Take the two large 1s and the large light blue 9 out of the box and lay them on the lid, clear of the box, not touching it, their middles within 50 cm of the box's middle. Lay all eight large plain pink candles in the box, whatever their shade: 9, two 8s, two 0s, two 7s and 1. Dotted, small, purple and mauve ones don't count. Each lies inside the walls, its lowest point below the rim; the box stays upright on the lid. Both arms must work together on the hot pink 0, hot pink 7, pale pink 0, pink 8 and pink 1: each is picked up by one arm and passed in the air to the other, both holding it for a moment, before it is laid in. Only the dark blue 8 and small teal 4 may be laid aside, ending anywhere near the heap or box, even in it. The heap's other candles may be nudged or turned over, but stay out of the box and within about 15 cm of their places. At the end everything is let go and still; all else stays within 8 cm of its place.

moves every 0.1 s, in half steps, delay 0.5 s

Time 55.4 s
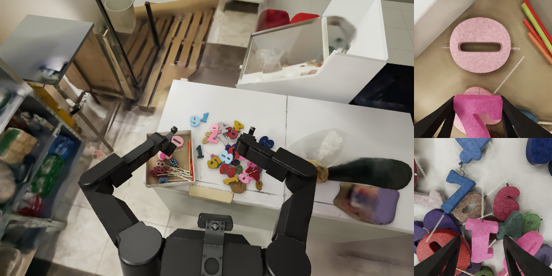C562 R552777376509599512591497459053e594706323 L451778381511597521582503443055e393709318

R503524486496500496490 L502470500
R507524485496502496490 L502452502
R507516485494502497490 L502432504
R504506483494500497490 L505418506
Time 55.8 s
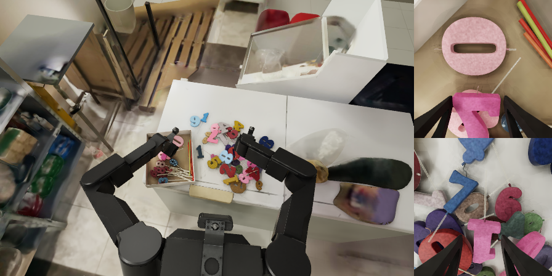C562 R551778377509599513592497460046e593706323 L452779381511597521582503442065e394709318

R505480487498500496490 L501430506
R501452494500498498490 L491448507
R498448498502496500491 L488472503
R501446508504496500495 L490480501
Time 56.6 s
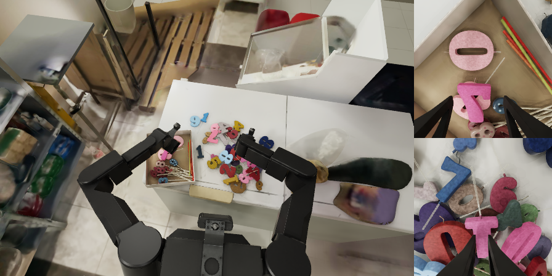C562 R551775374510599509591494458013e593704324 L455768381511597520581503441064e393705319

R502492500 L492484505
R502492500 L496494502
R502492502
R502494502
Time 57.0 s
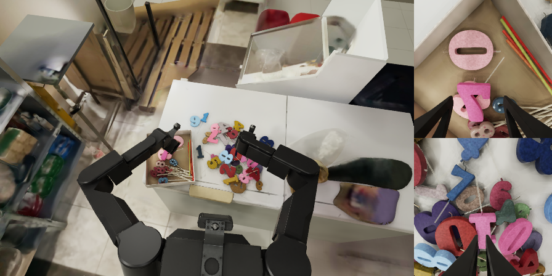C562 R551771375510599510591495459009e594701324 L455768380511597520581503441064e393705319

hold
hold
hold
hold
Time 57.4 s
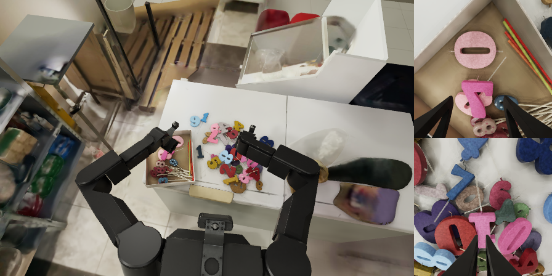C562 R551771375510599510591495459009e594700324 L454766381512597521581503442064e392704318

R500500500500494500540
R500500498500486498540
R500496498498470496540
R500494498495458494538
R504492502497448492526
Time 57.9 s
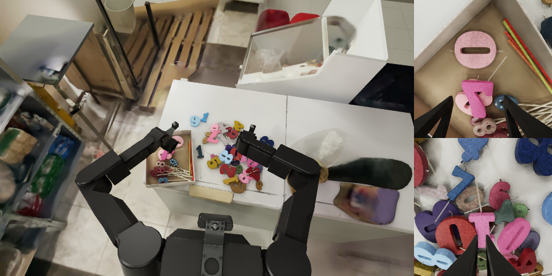C562 R551770375510599511591495460009e594700324 L454766381512597521581503442064e392704318

R504494498497442492512
R505496493495442490500
R506498495493442491500
R504496498495442490500
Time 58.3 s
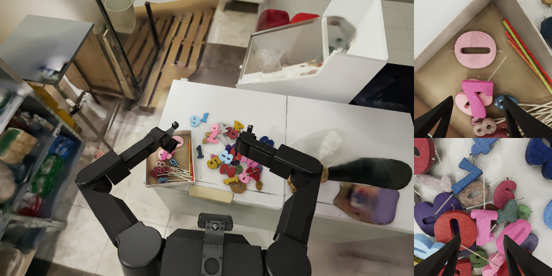C562 R550770374509599510596494474061e595697324 L454766381512597521581503442064e392704318

R506496499495442490500e510484495
R506496499495442492500e512486495
R504498500495446494500
R508494503497444492500
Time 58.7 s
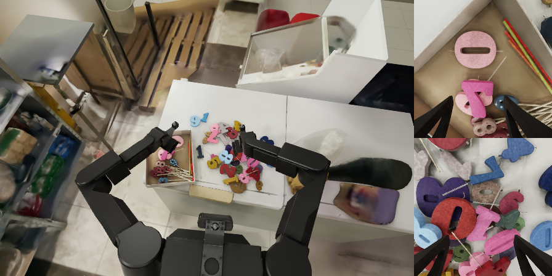C562 R550770373509599510598490517080e597689324 L454766381512597521581503442064e392704318

R511492509497444492500
R513494511497446490500
R511496511495446490500
R505496512495444492500
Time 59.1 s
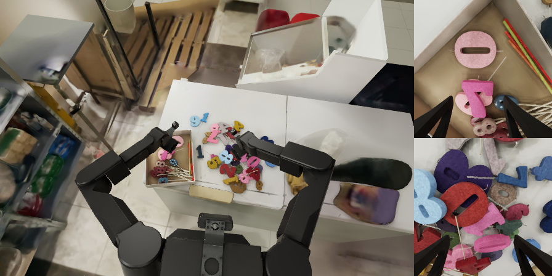C562 R549769371509599509580488559080e598685323 L454766381512597521581503442064e392704318

R501496514497444492500e487500507
R495502513497450492500e485508510
R489508513498456496500
R491524509498472498500
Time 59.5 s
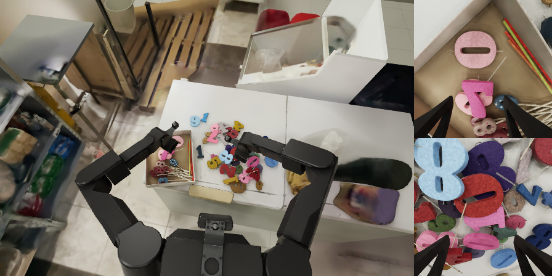C562 R549768369509599508546488588080e598680324 L454766381512597521581503442064e392704318

R493530509498490498500
R499526506
R496516502
R492508503e496512502
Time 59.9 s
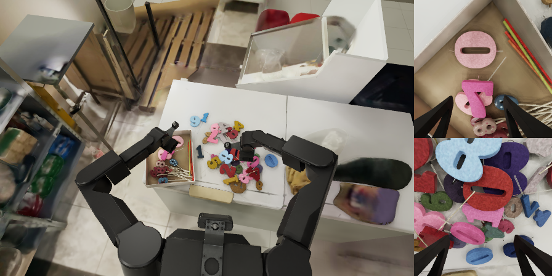C562 R551767370511599510507490599080e596678324 L454766381512597521581503442064e392704318

R492506505
R490508505
R492506505
R492502505
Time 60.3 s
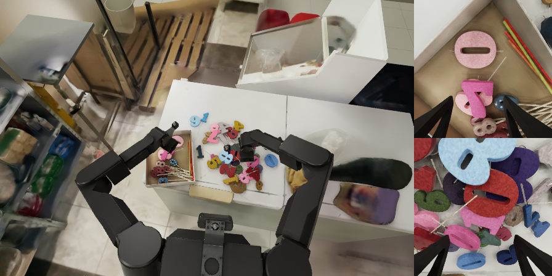C562 R551770370511599509498491600080e594680325 L454766381512597521581503442064e392704318

R492502503
hold
hold
hold
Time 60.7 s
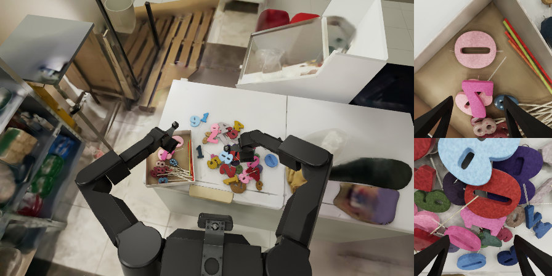C562 R551771370511599509498491600080e594681325 L454766381512597521581503442064e392704318

hold
hold
R500508500
R500516502502498502500
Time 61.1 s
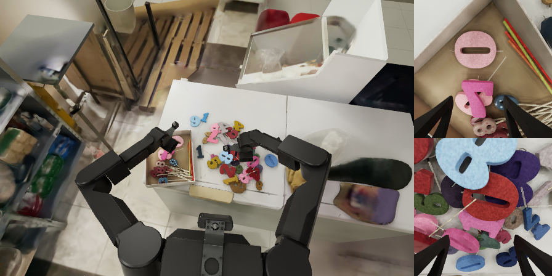C562 R550771371511599509498491600080e594681326 L454766381512597521581503442064e392704318

R502532502
R504540502
R504536502
R504526502
R504518502
R506518501
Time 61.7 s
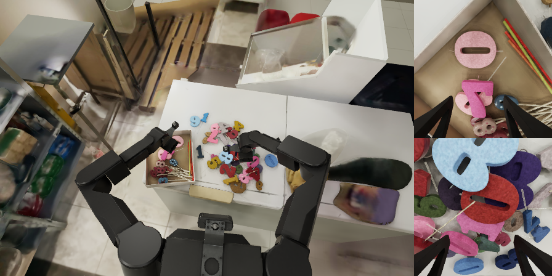C562 R550773371510599511497490599080e593683326 L454766381512597521581503442064e392704318

R504512500
R504508498
R504502500
R504502500
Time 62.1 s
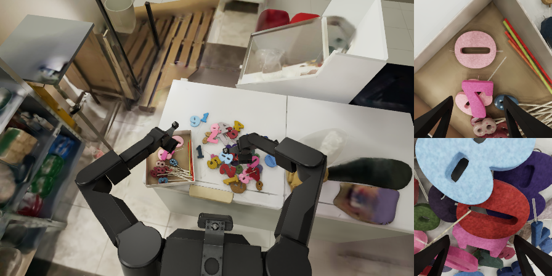C562 R550779372510599510497490599080e592687327 L454766381512597521581503442064e392704318

R504504500500500498495
R504504498500500498495
R502502498500500498490
R502502498500500500490
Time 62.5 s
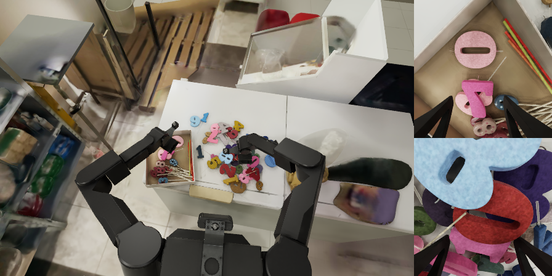C562 R550781372509599510497490599080e592688327 L454766381512597521581503442064e392704318

R500500498498500500490
R502500498498500500490
R502490502500500500495
R502482502500500498495
R500460500500500500495e517484492
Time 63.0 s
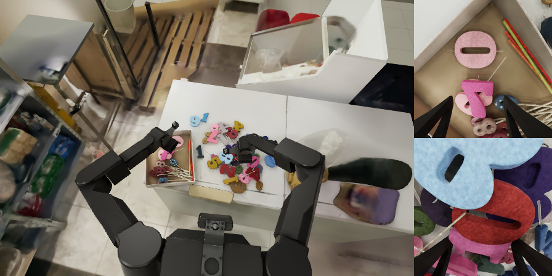C562 R550781372510599510497490599070e591688327 L454766381512597521581503442064e392704318

R498438502500500502505e523472490
R492434505503500506500
R501446506
R502472498
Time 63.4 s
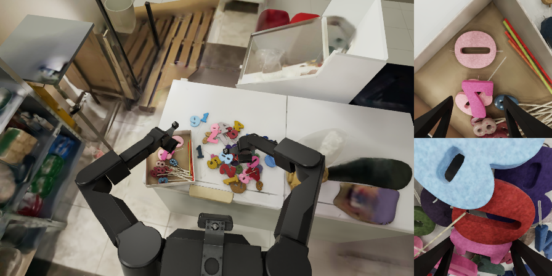C562 R550781372511599510497490599068e592687327 L454766381512597521581503442064e392704318

R502486498
R502490498
R502490500
R502490500
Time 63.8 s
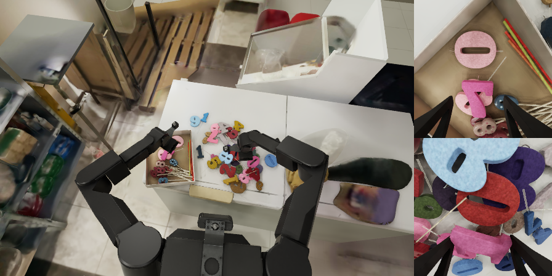C562 R550773372512599510497490599068e593684326 L454766381512597521581503442064e392704318

R502490500
R502490500
R500492500
R498496500
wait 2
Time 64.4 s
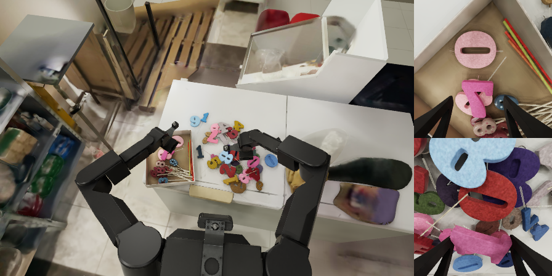C562 R551772372512599510497490599068e594683326 L454766381512597521581503442064e392704318

hold
R494496501501500508500 L510496497495500494500
R490492499504500516500 L518492496493498487500
R482482500509500531500 L536484498485496473500
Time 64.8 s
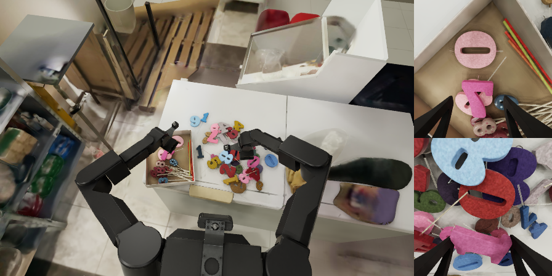C562 R551771372511599510497490599068e595683325 L454766381512597521581503442064e392704318

R474476497512500543500 L552480497480492460500
R467470493513502555500 L560480500475488452495
R463474488512500559500 L570480493471490449495
R462478484512498561500 L580478496471490447494
R461474488514498561500e554556453 L586478496470490445500
R461472488512500561500e544562456 L582480496470490445500
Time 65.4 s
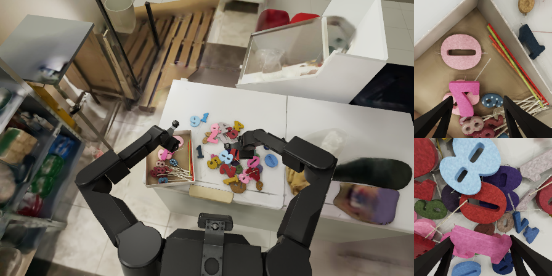C562 R547767373493599515499485599068e600683322 L458762379526596513581485444064e392705318

R459474488512500563500 L580480494470490445500
R461474490514500559500 L580480494470490445500
R463474490512500559500 L582480492470492445500
R461476490512500559500 L584480492468492445500
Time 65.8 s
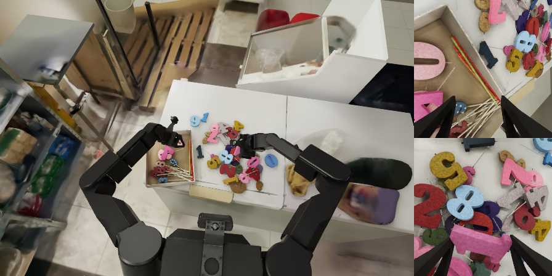C562 R539759372452584525507475597068e612687314 L470756377559581498572446458057e393710317

R461478492512502559500 L585480490468490445500
R457482492511500555500 L587482489471490449500e576610476
R449484495511498551500e472576499 L587484487473494452500e588616471
R444494503505498532500e465562511 L577484488482496464500
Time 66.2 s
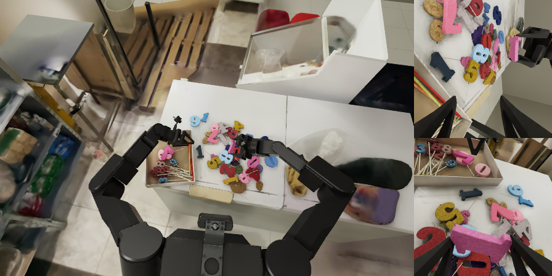C562 R530750371420551532519471594068e619698306 L484750376586549489546414477056e398720316

R453508513499500514500 L555496491493500487500
R479510514 L526496499e532526495
R495508513 L514498499e523520494
R497510508 L514492499499500492500
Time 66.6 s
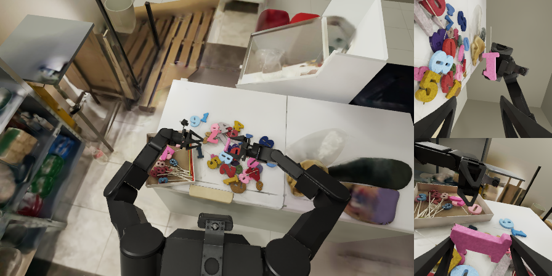C562 R523742370407509535531472591068e619709303 L498745375599513491513401498056e406734314

R497510506 L521502490
R496510504 L519502490
R496510504 L519504490
R496506504 L513502493
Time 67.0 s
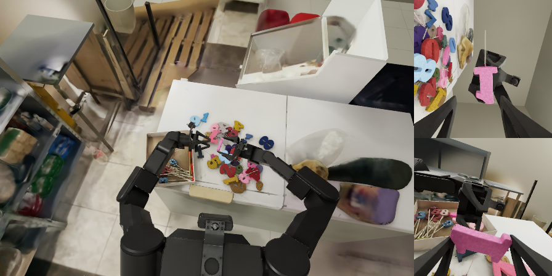C562 R516741370406499534533475591068e614715304 L505744374600504492505400503056e415743312

R496504502 L508502495
hold
hold
hold
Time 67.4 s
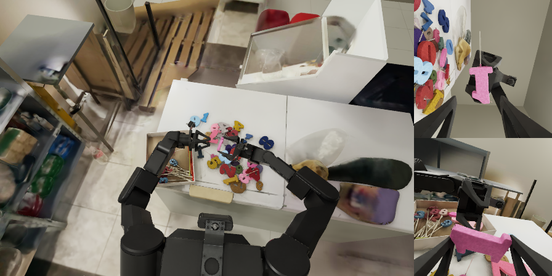C562 R517741371406499534533474591068e614716304 L506743374600502492503400503056e416744311

L512500499
L520500496
L537498492
L551498491e556534493
L545496492e559538490
L538478494501500492500
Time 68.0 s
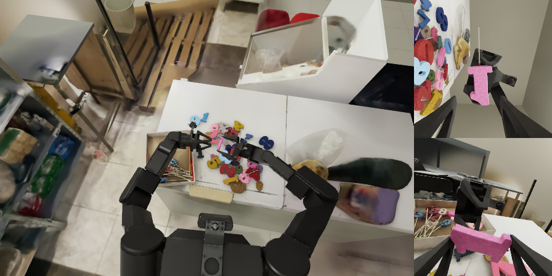C562 R516742371406499534533474591068e614716305 L507743374600501492502400503056e417745311

L516486500
L507492507
L501494508e514508497
L497494506e512508495
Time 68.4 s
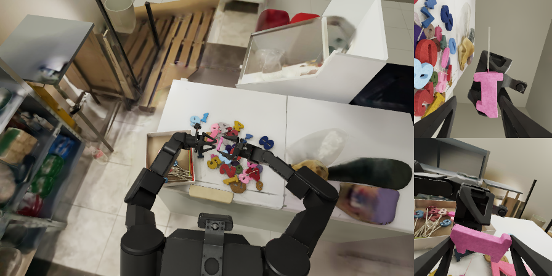C562 R516742371406499534533474591068e614716305 L515746372600504491505400504056e422748312

L499484506
L496496502
L496496502502498500495
L496496504502498500495
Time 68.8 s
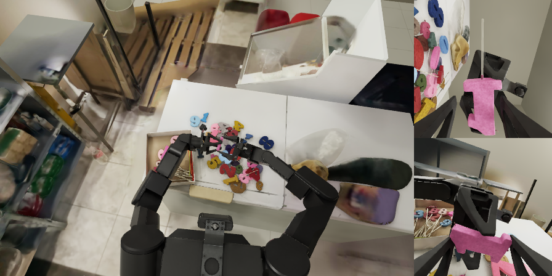C562 R516742371406499534533474591068e614716305 L519745371599503490503400505056e428751311

L498496502502498500490
L498498502500498500490
L500498500500500500490
L500500500500500500490
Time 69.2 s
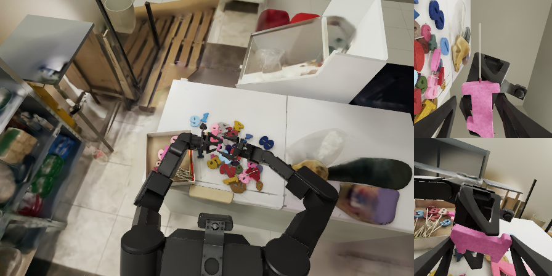C562 R516742371406499534533474591068e614716305 L520744372600502491503400504055e430752311

L500500502500500500490
L500500500500500500490
L500500500500500500490
L500500500500500500490
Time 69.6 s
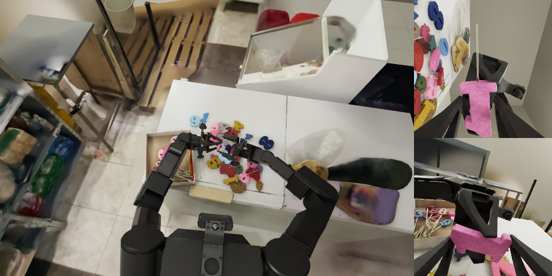C562 R516742371406499534533474591068e614716305 L519744372600502491502400504040e430752310

L500500500500500500495
R500500500500500500514 L500500500500500500495
R500500500500500500514 L500500500500500500495
R510500495500500500510 L500500500500500500505
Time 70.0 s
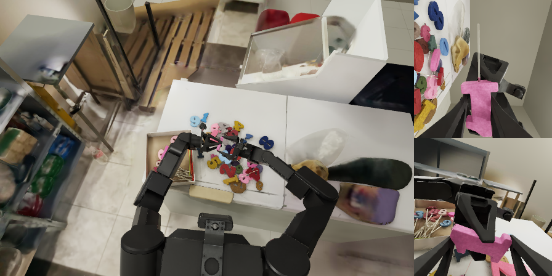C562 R516742371406498534534474591068e614716305 L519744372600502491503400504028e430752310

R519500492
R551504483494504497500 L490500501
R580508474487510493500 L478500502
R598514470471524487500 L452510505506498518500
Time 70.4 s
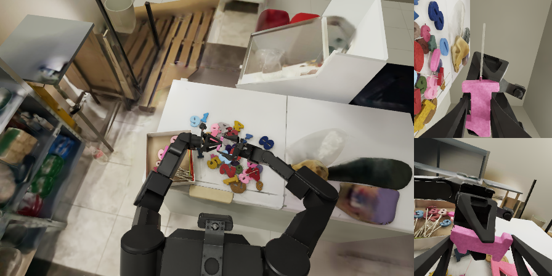C562 R516742371406499534534474591075e614716305 L519744372600502491503400504027e430752310

R587518469458532480500 L430518505511498535500e440474502
R565514464456530478500 L410526507521498554500
R551510467454530480500 L412524509526498562500
R543512470454530480500e528484461 L426518501527502566500
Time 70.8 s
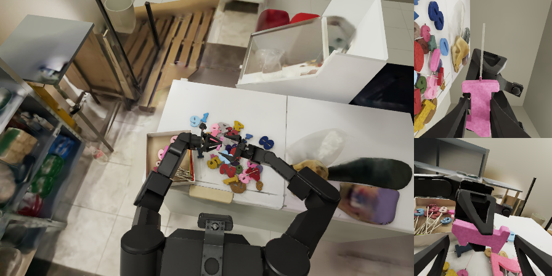C562 R521743370407501536535476591080e617715302 L519744372600502491502400504026e429752310

R543510472456528480500e521486468 L429518497526504564500
R544508474454532482500 L429522497524504564500
R548510475454532480500 L427526497525502566500
R546508475456530480500 L427524497525502566500e452414527
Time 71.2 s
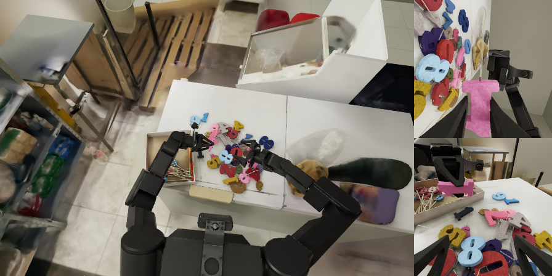C562 R538750368421530553555498583080e627710291 L507749373596528494528404497026e420748311

R547502483458532478500 L429524495522502564500e459412528
R547508485456532478500 L423526497525502568500
R539516484456530478500 L425528497523502566500
R523534492460526482500e475508537 L433532492518502561500
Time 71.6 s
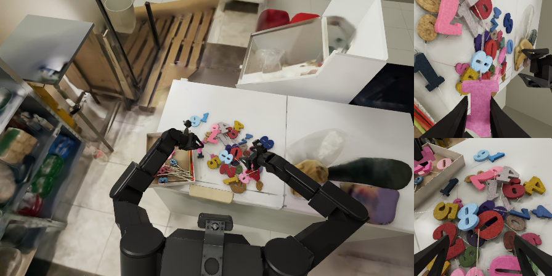C562 R549757364442562553576516564080e631708287 L494755373573568502567428483026e409735315

R516548500464522485500e470520541 L435532494518500557500
R511548511481514492500 L451532495510500537500e500452520
R505542514494506497500 L469532495504502520500e497464512
R504528502 L472514503503500512500
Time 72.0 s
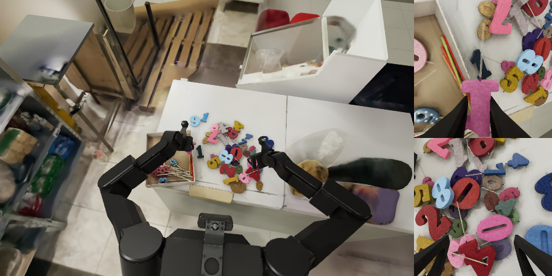C562 R561762360468586539592519535080e630705289 L480760374535592516592469475026e403721321

R502514498 L474504505501498506500
L477498506
L477498506
L478498506
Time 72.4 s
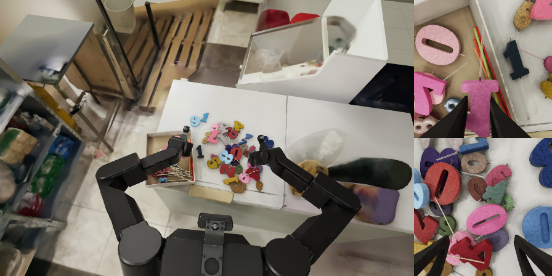C562 R563769361479595525597516520080e626707295 L473767373507597525596500472026e405713325

L478498506
L484498504
L492500501
hold
hold
